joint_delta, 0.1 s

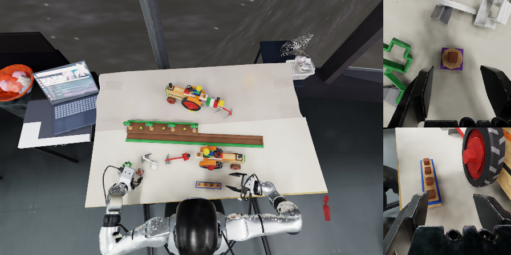R joints -16 -91 68 0 60 -51 44, 181 -162 72, 29 89 -36, 95 -30 1, 53. L joints 25 67 28 -19 -43 45 -38, 222 293 45, 55 -27 -79, -44 -90 0, 53. Camera 77 4 1031, 37 1 -93, -3 -100 -2

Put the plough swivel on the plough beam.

R530523512532495466487501 L499518493529514478470501
